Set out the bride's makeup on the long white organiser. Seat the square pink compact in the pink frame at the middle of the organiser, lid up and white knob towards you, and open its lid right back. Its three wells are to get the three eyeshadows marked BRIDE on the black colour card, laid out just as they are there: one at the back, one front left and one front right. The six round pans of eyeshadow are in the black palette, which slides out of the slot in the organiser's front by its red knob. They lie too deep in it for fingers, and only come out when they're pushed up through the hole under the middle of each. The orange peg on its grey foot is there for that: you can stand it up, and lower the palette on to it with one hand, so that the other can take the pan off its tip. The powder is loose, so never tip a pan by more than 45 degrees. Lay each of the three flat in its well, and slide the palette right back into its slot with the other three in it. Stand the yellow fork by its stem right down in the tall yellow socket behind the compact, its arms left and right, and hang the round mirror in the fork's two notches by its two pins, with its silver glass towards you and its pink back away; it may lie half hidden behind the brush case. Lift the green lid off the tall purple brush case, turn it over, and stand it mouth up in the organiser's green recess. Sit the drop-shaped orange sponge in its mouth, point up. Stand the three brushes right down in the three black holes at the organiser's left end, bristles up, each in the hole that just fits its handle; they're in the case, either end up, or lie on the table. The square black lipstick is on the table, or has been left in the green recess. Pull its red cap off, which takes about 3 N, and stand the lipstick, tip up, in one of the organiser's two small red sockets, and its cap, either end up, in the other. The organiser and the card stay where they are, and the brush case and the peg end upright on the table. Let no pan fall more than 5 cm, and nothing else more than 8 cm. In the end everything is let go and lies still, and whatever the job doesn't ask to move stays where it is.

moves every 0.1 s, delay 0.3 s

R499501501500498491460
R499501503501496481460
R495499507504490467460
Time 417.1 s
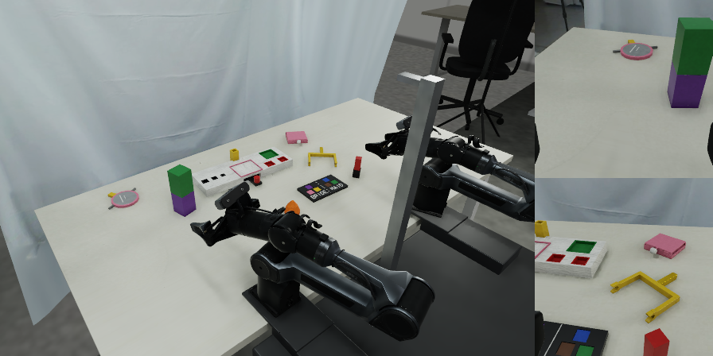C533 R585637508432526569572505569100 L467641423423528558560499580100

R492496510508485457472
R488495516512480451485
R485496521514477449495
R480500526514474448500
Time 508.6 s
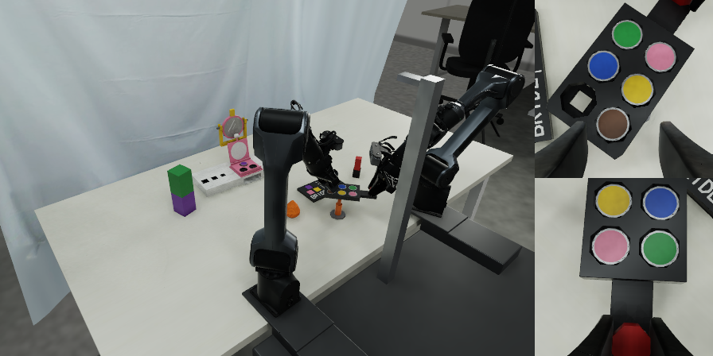C533 R576660472453587510520499598020 L548653471549585518539498408041

L501506497
L501506497
L501506497
L501505498
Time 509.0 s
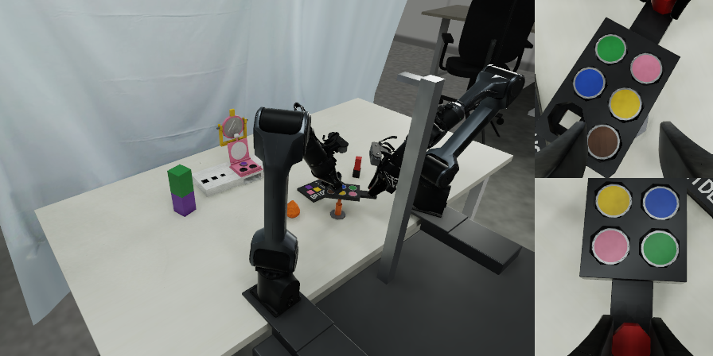C533 R576660472453587510520499598020 L550654470550584519533501406041

L501504498
L500502499
hold
hold
hold
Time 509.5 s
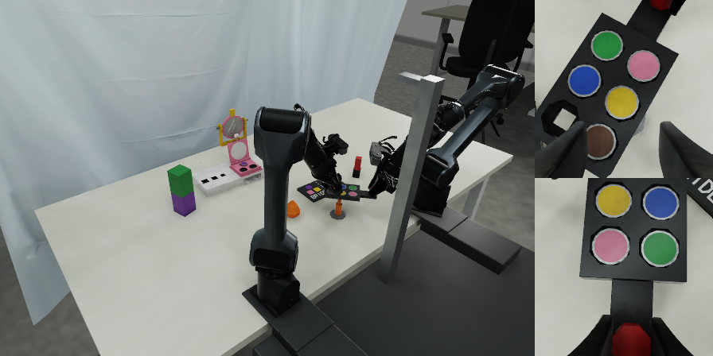C533 R576660472453587510520499598020 L550655470550585517533500406041

R500502500
R499504499
R499505499
R499504499
R500505499
R501506500
R501507500
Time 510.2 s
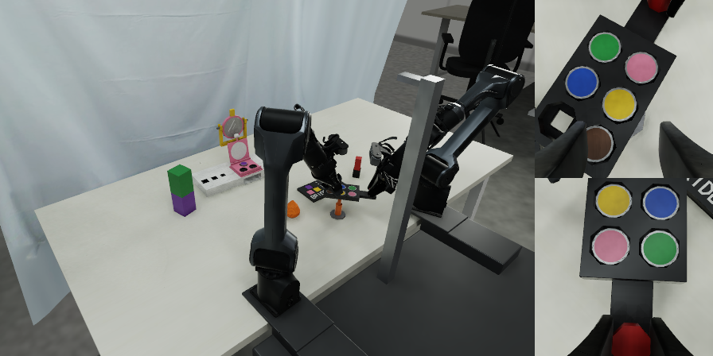C533 R575660472451587510520500598020 L550655470550585517533500406041

R501507500
R500508499
R500509499
R500508499
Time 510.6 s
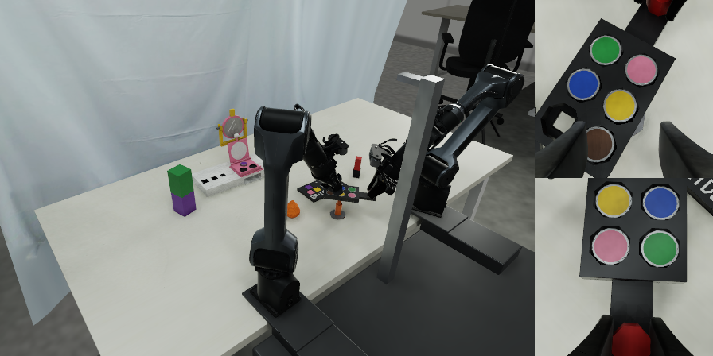C533 R575661472451587510520501598020 L550655470550585517533500406041

R500508499
R500509499
R500507499
R501505500
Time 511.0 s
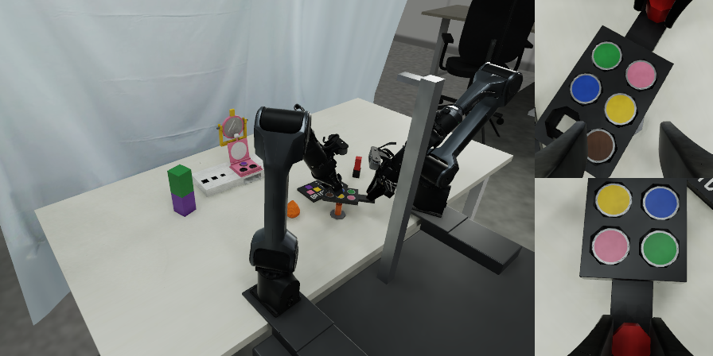C533 R575663472451586510520501598020 L550655470550585517533500406041

R501503500
R502503500
R502503500
R502503500
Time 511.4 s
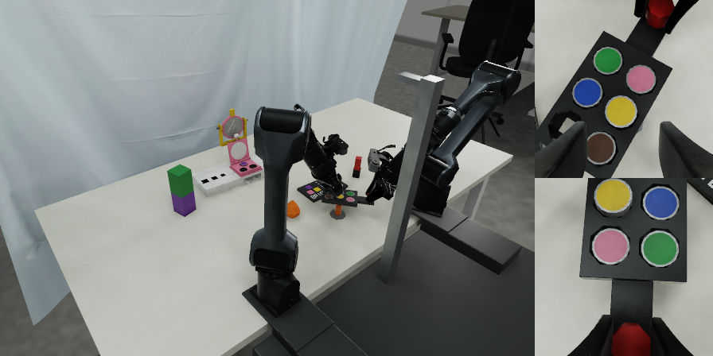C533 R575665472450586510520501598020 L550655470550585517533500406041

R501502501
hold
hold
hold
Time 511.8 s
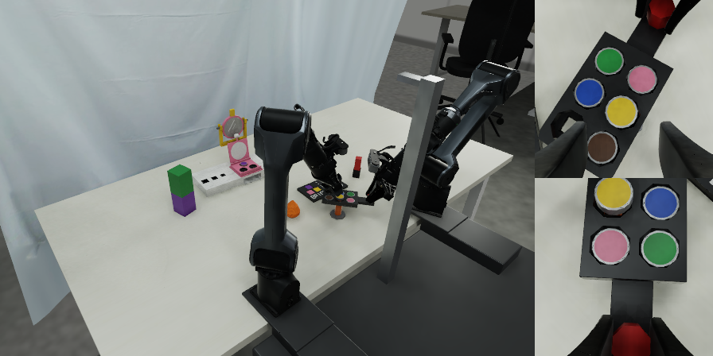C533 R575665471451587510520500598020 L550655470550585517533500406041

hold
L504509504
L507519508
L510521508501501500500
L511518505501502500500
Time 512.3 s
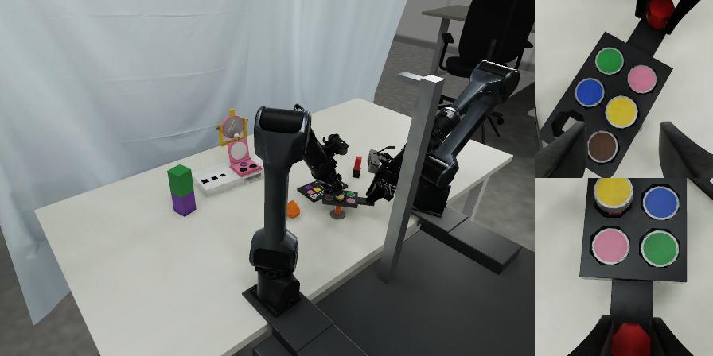C533 R575665471452587510520500598020 L550655470550585517533500405041

L510513502
L509510500
L505506499
L503504499
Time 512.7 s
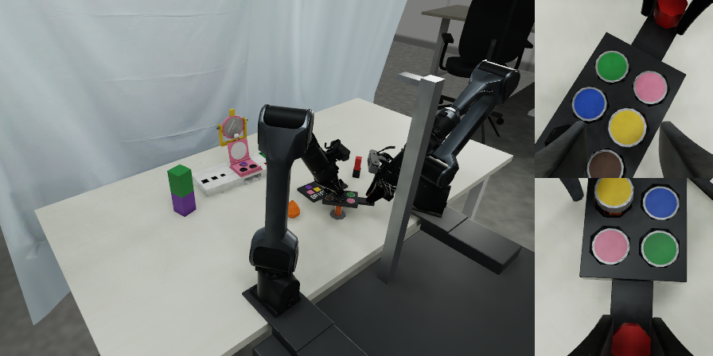C533 R575665471452587510519500598020 L553661472551585516532499405041

L501502499
L501502499
hold
hold
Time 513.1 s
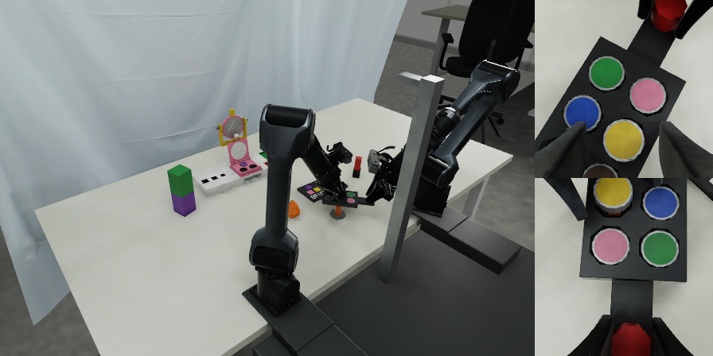C533 R575665472452587510520500598020 L555663472551585516531499405041

L500501500500501500473
L500500500500501500473
L500500500500501500485
L500500500500500500492
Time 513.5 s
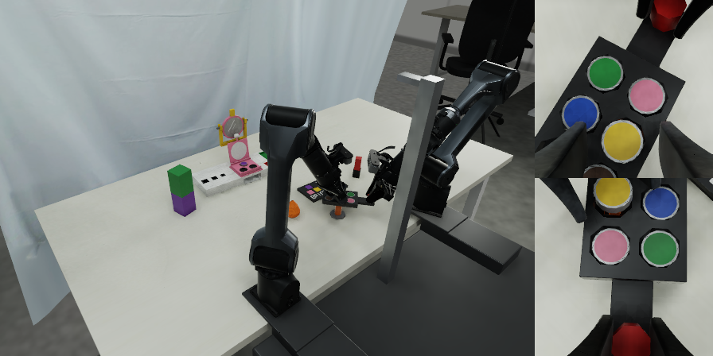C533 R575665472452587510520500598020 L555663471551585516531499405036

L500500500500500500492
L500500500500500500492
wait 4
L500491499
L500482498500502500490
L498476500500501500490
L497473501500500500490
R499488500500502499490 L495475504499497501490
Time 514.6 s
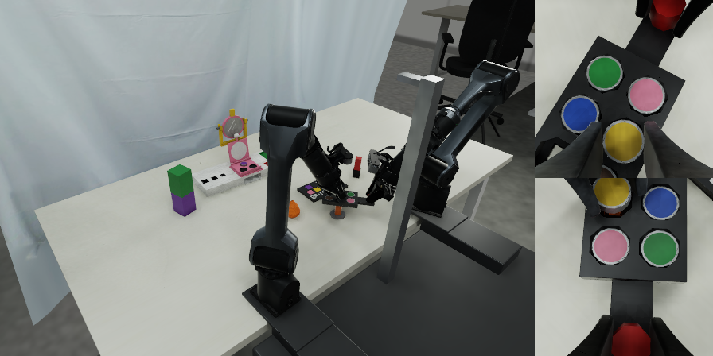C533 R575665471452587510520500598020 L555663471551585516530500405023

R498477501500504499490 L492478507498494502490
R500466504501504497490 L489480511498491502490
R503461507503503495490 L486482513497490503490
R509462509503498490490 L481484519495485504490
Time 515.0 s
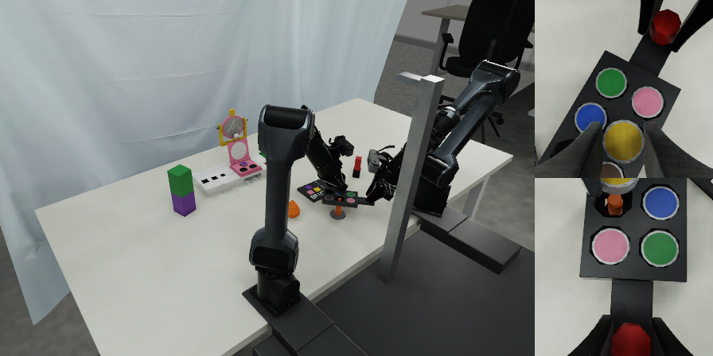C533 R574664471452587510520500598020 L555657472550585515531499405023

R514466510502494486490 L476485525494481505490
R514475505499488485490 L465491536492471507490
R513481500497483486490 L457496545490464508490
R507487495494480490490 L446501553490455508490
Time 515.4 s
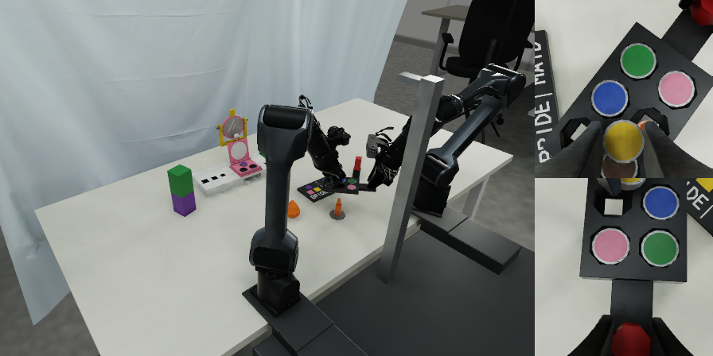C533 R575652473460591513523496597020 L551652478545587518542497409023

R502491492492479493490 L439503557491449507490
R492495491491479497490 L432506557493445506490
R485497491490478501490 L430507555496444506490
R476501497491479506490 L427508552499444505490
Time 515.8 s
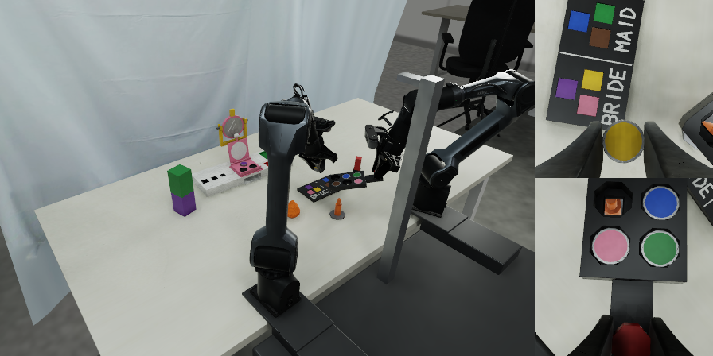C533 R578646474471596504506498600020 L537651493529593524575494434023

R469503503492481511490 L426509549502445505490
R464509517495485516490 L426511544505446504490
R463515527498489518490 L427512540507447503490
R472521534502493515490 L439514530508456502490
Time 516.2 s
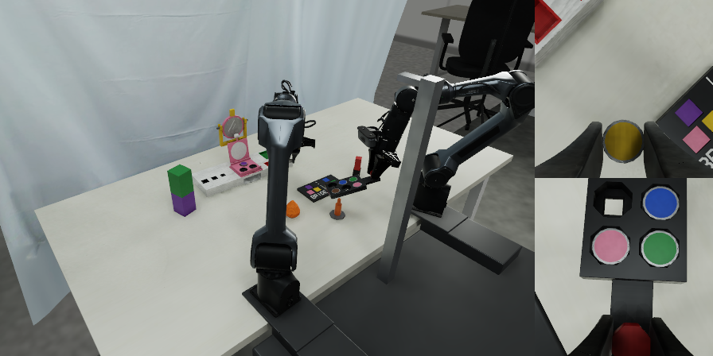C533 R574647473473595487483508598020 L516655512505595530599498490023

R481524536505496512490 L451515523508465501490
R492521528505497508490 L470513513506479501490
R497515520504498506490 L484510508505489501490
R500508509502499503490 L492503506504496501490
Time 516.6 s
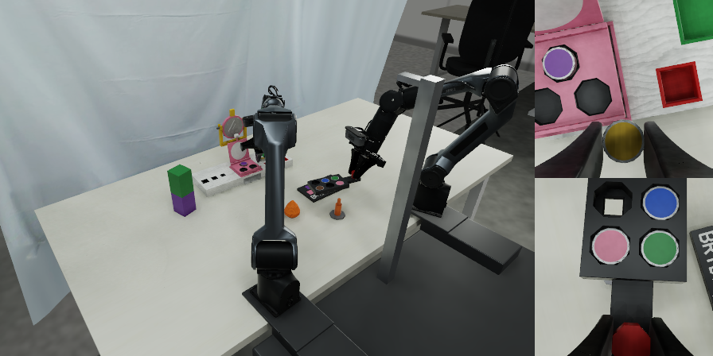C533 R563652482460590481470507595020 L495662523484594531590501544023

R500504502 L495499504503498501490
R500502498 L496497503
R501501497 L496496503
R501501496 L496496503
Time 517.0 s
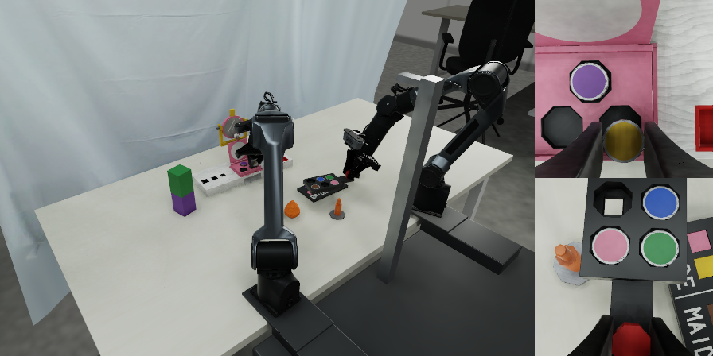C533 R562657489455588485468499595020 L490667525480593531583500555023

R501501496 L496496503
R501501497 L497496503
R500500498 L498497502
L499497501
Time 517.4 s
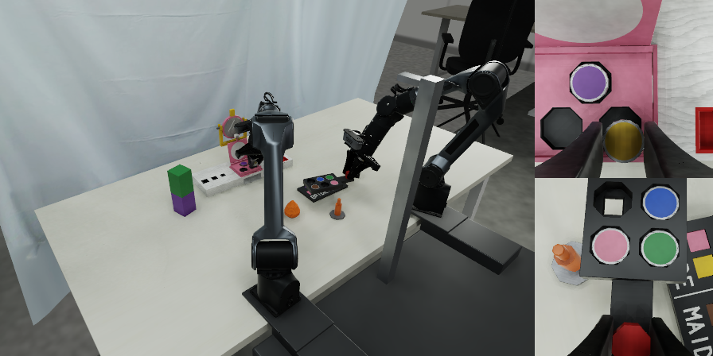C533 R562657489455588485468500595020 L490667525479593531583500556023

L500498501
hold
hold
L499502500
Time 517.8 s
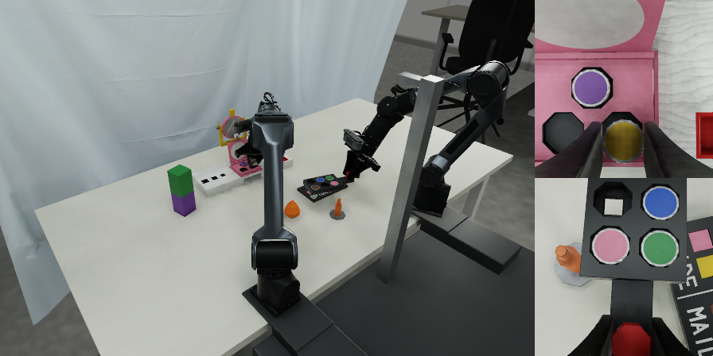C533 R562657489455588485469501595020 L489667526478592532583500556023

L499505500
L499507500
L499509499
L499509499
L499509499
L499507499
L499506498
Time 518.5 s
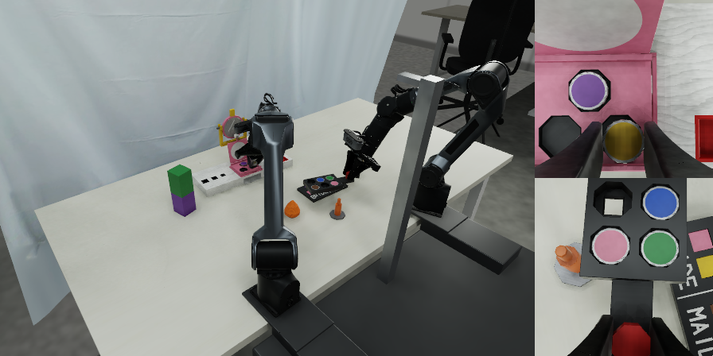C533 R562657489455588485469501595020 L489667526478592533583499556023

L498505499
L497505500
L496504501
L496504502
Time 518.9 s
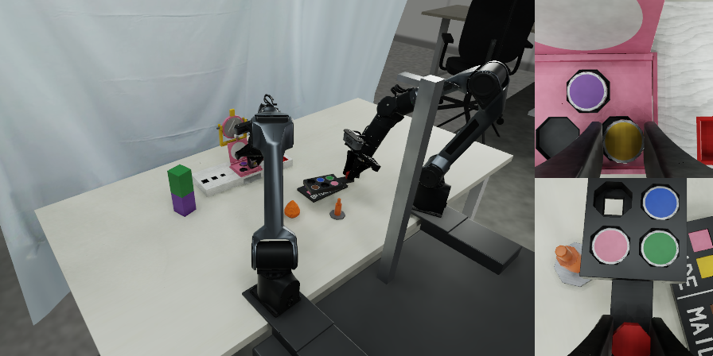C533 R562657489455588485469501595020 L489668526478592533583499556023

L497502502
L498502501
L499503500
L499503499
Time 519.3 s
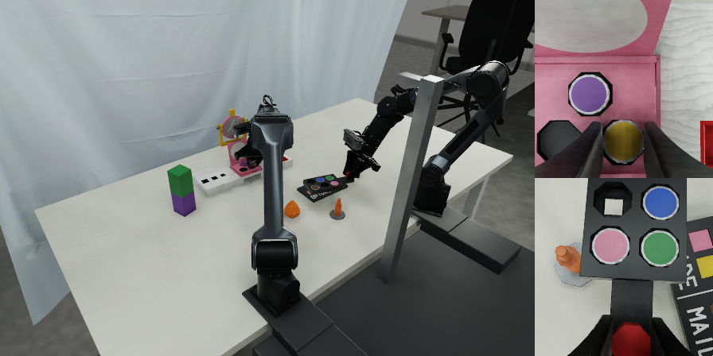C533 R562657489455588485469501595020 L489669527478592533583499556023

L499503498499499499514
L499503498499500499509
L499503498
L500502499
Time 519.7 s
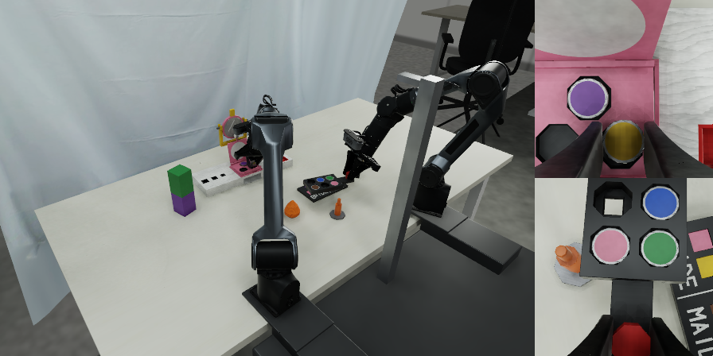C533 R562657489455588485469501595020 L488669527478592534583499556025

L502501499
hold
hold
hold
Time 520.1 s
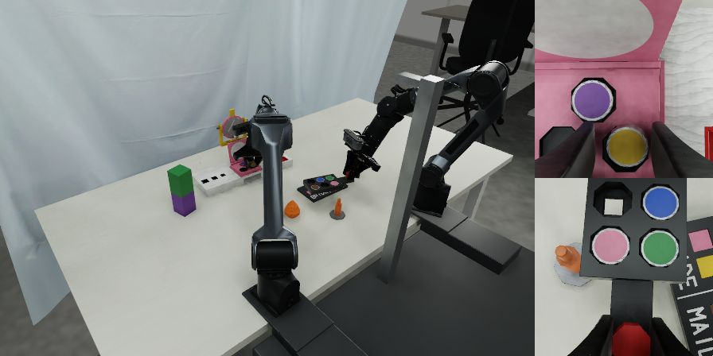C533 R562657489455588485469501595020 L488669527478592533583499556032

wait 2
L500498502505501504500
L501495505511503508500
L502497503512501508500
L504499501511499506500
L504499501507498503500
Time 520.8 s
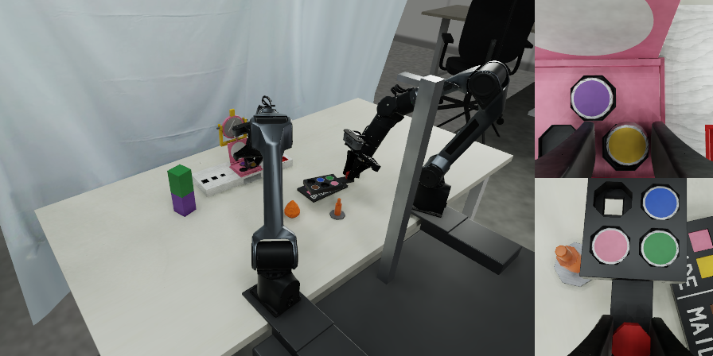C533 R562657489455588485469501595020 L488670527477591535583499556032

L504498501504499502500
L503498502
L503499502
L503499502
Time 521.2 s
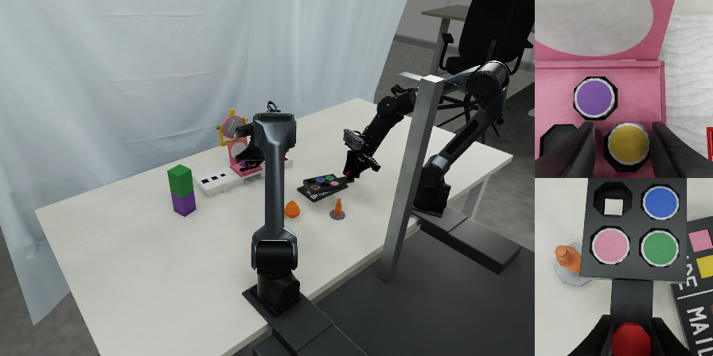C533 R562657489455588485469501595020 L488669527471586542582500557032

L503499502
L503499501502501500483
L502499501501501500483
L500499500501500500491
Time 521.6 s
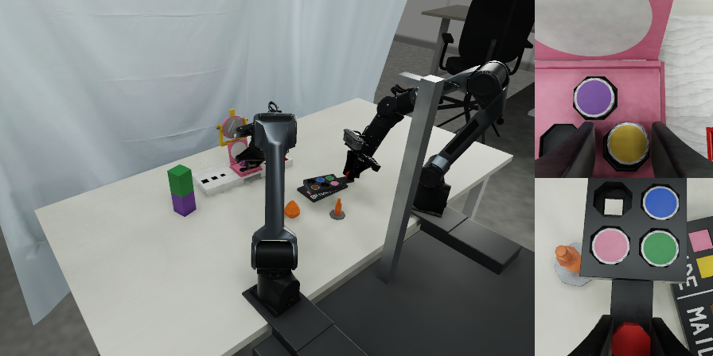C533 R562657489455588485469501595020 L488669527470585543582500557032

L500499500500500500492
L500499500500500500492
hold
hold
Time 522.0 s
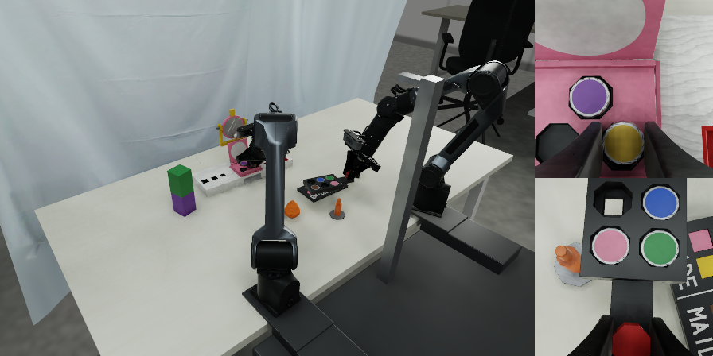C533 R562657489455588485469501595020 L489669527470585544583500556024

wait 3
L501498496494498496490
L502497491488496492490
L501493494488498491490
L498494496490501493490
L495499499494502496490
L495502499496501498490
L496504498
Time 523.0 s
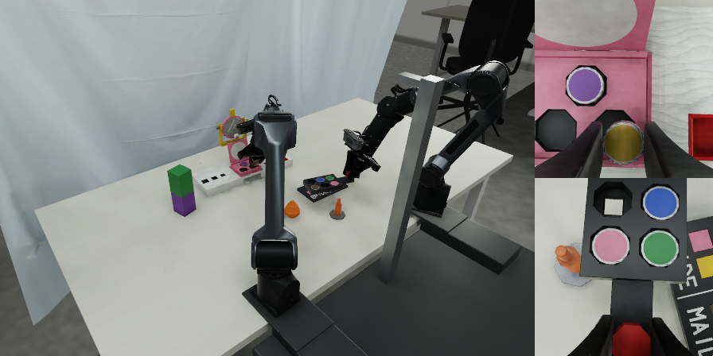C533 R562657489455588485469501595020 L491666526476590536582499558023

L497505498
L496504499
L496504499
L497503499
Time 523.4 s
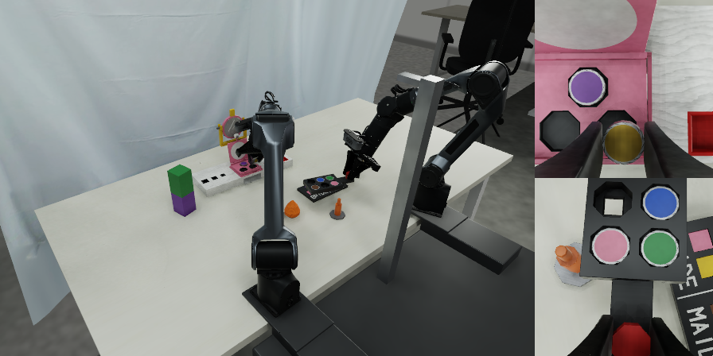C533 R562657489455588485469501595020 L490665526479592534583498556023

L498502499
hold
hold
hold
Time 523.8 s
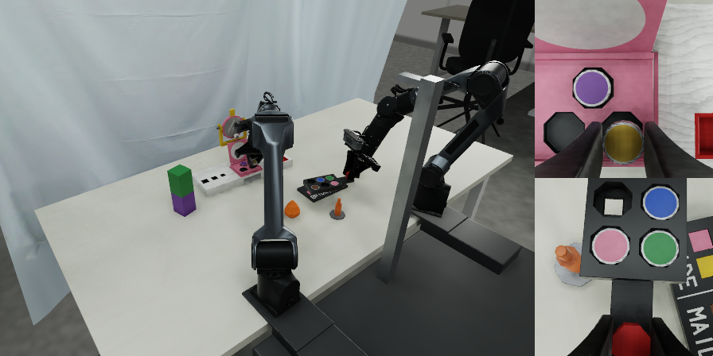C533 R562657489455588485469501595020 L489666526479592532582499557023

L499503501
L499505502
L499507502
L499508502
L500505503
L500504503
L500503503
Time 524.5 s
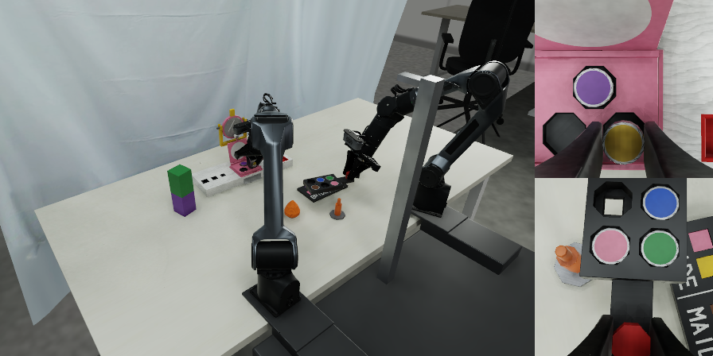C533 R562657489455588485469501595020 L489668526479593531582500557023

L500502503
L500501504
L499501504
L498501505
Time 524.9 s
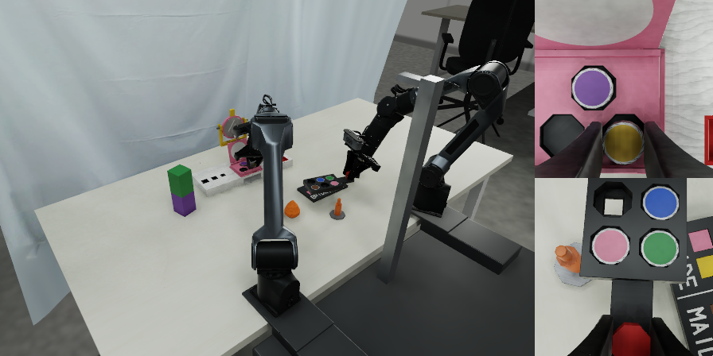C533 R562657489455588485469501595020 L489669526479593531582500557023

L498500505
L499500504
L499500503
L499500503
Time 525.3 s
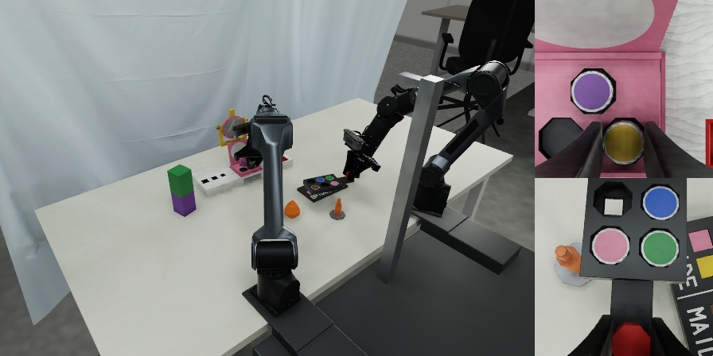C533 R562657489455588485469501595020 L488670526479593531582500557023

L499500503
L499500503502500501514
L499500503502500501509
L499500503
hold
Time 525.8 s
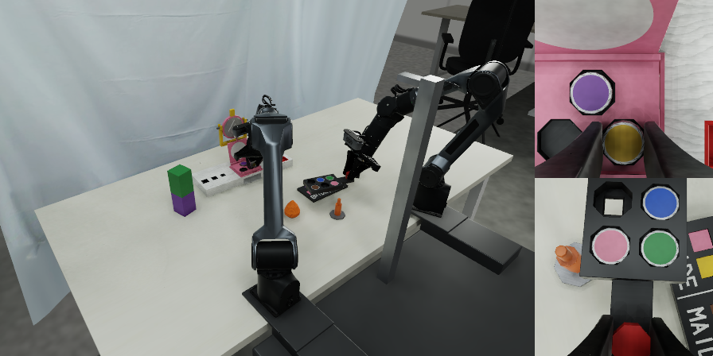C533 R562657489455588485469501595020 L488670526479593531582499557025

hold
hold
hold
hold
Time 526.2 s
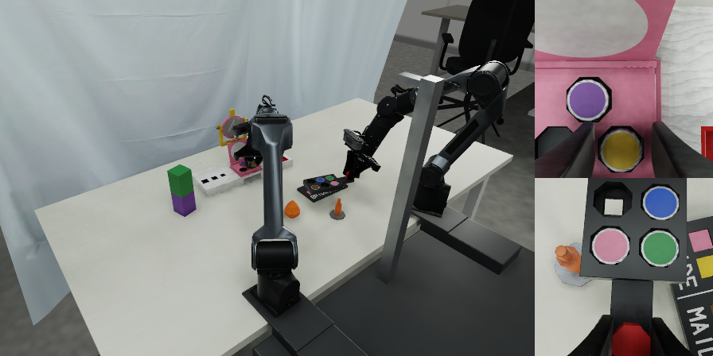C533 R562657489455588485469501595020 L488670527479592533583499556033

hold
hold
R501499491498493499490 L503487494
R502498483497487499490 L505474489
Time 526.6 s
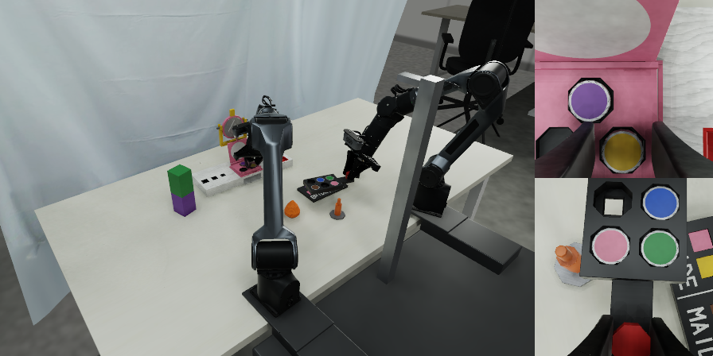C533 R562657489455588485469501595020 L488670527478592533582499557033

R501499480499480500490 L520466481499507497500
R500502479500477501490 L535463474499514494500
R502506485501482501490 L555471464497528493510
R504510490500489500490 L567480457496538492510
R504509494499495499490 L571485453499545492506
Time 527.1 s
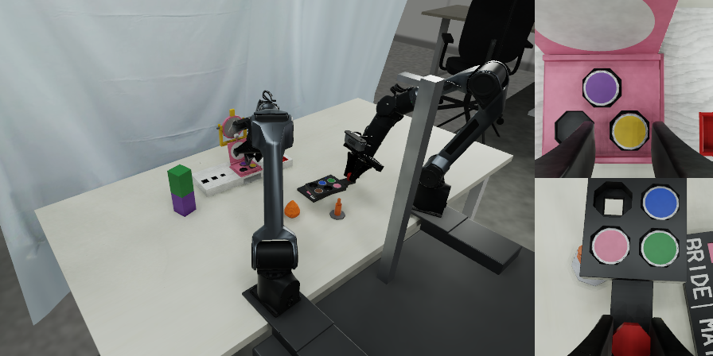C533 R562657485457588479457501590020 L490663524480592534584498555033

R504508495498497499490 L571486452502547492500
R503505498 L568486450507547492500
R502504498 L565486449510546492500
R503504498 L562486446514545493500
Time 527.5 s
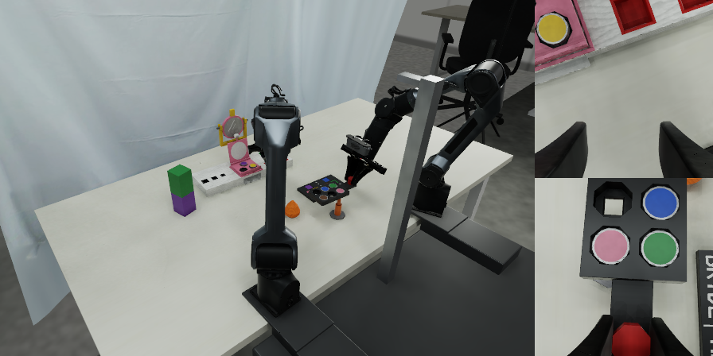C533 R562658482458587474446499584020 L509657509502595533598491518042

R503504498 L559487444517544493500
R502504498 L553491445520542495500
R501502499 L547495446522540496500
L538500456521534498500
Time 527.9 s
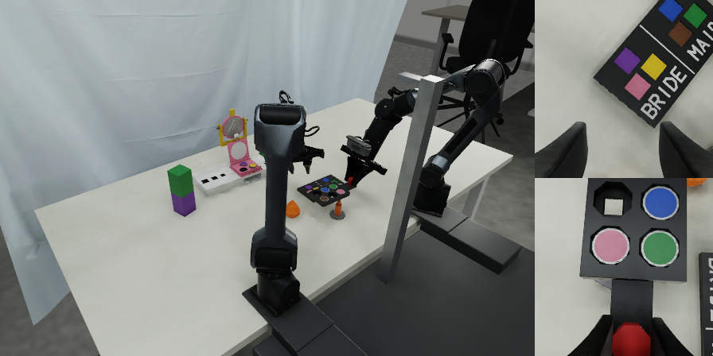C533 R562659482459587474445499583020 L529654490528590533593483467042

L531503465519528500500
L525505479514520501500
L521505488510515501500
L514501496506509500500
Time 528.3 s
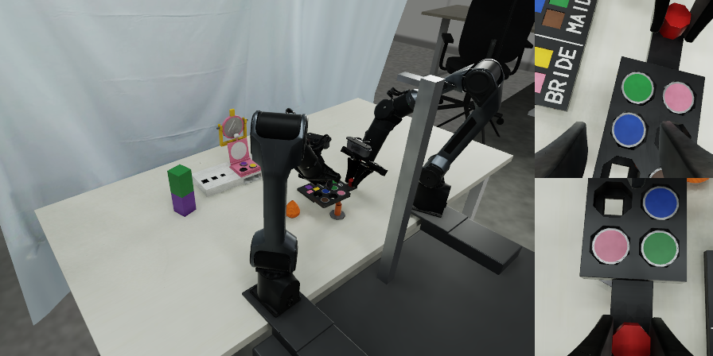C533 R563659482459587473445500583020 L543654472547582534569490428042

L508499499504505499500
L505499500
L504499499
L504499500
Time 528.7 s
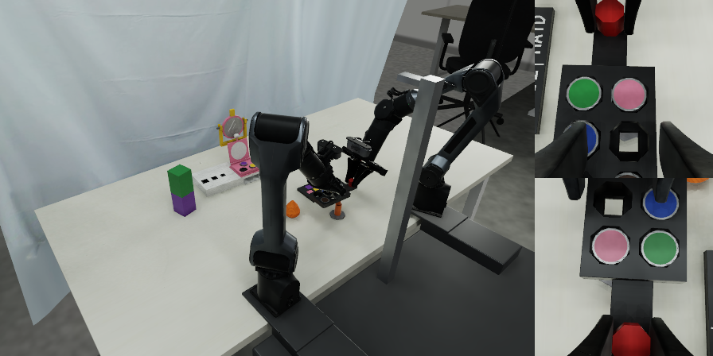C533 R563659482459587473445500583020 L548656468551579535557499418042

L504499499
L504499499
L503499500
hold
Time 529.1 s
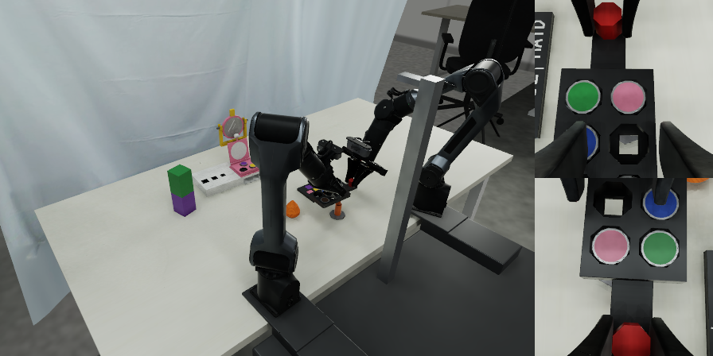C533 R563659482459587473445500583020 L549656468552578535556500417042

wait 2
R501501499
R502502499
R501504499
R501505499
R500505500
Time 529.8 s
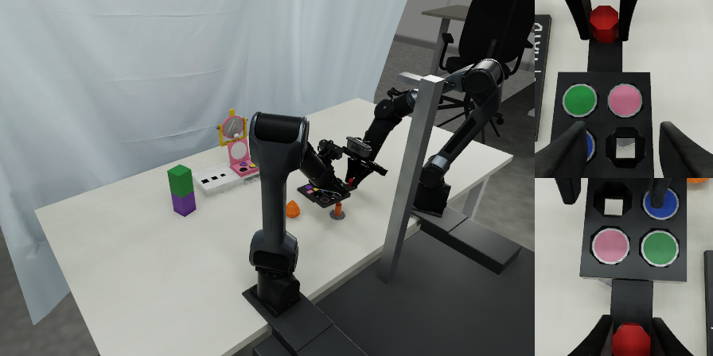C533 R563659481459587473445500583020 L549656468552578535556500417042

R500505502
R499506503
R499506503
R499506503
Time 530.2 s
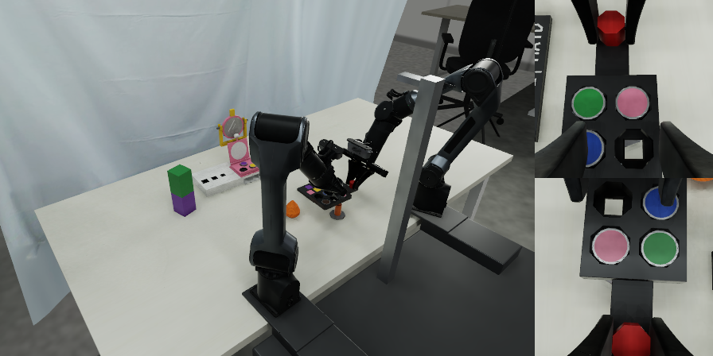C533 R563661481460587471444501583020 L549656468552578535556500417042

R499505502
R499508502
R499510502
R500500500500500500490
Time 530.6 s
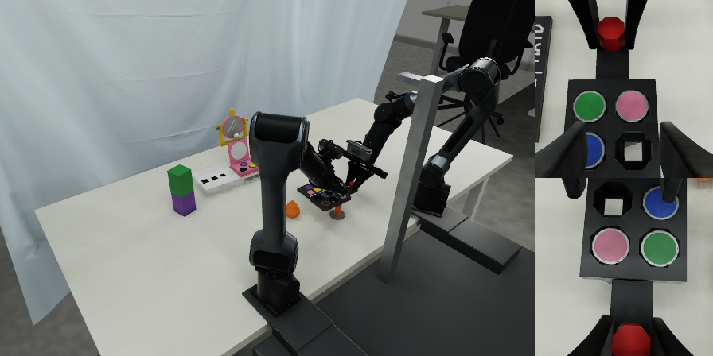C533 R563662481459587471444501583020 L549656468552578535556500417042

R500500500
hold
hold
R500495503502499500490
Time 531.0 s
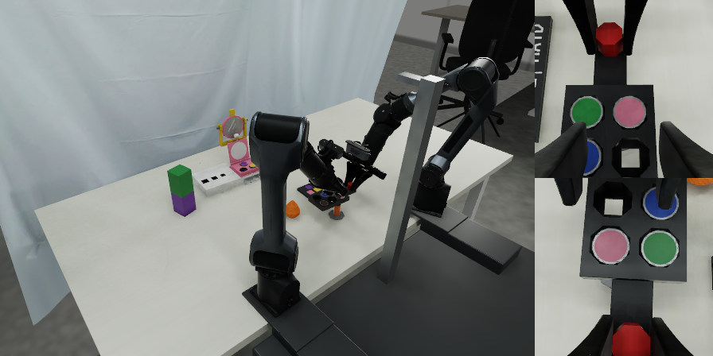C533 R562662480458586470444502583020 L549656468552578535556500417042

R500489505503499500490
R500490505504499499490
R499492503505499498490
R499495503504500498490
